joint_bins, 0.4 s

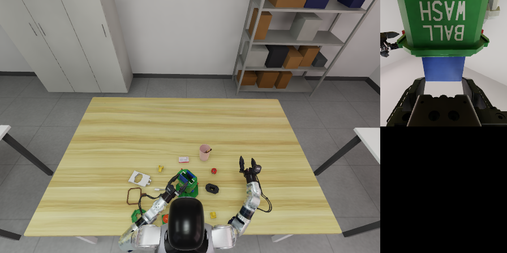R joints -22 -29 -41 -5 39 41 21, 375 -322 262, 100 1 8, -4 94 34, 66. L joints -5 40 -34 -27 -31 -11 2, 277 22 220, 72 -65 25, 66 75 0, 55. Camera -130 5 1116, 65 -2 -76, 0 -100 3

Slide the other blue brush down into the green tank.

128 128 128 128 128 128 128 200 130 124 126 140 132 118 123 44
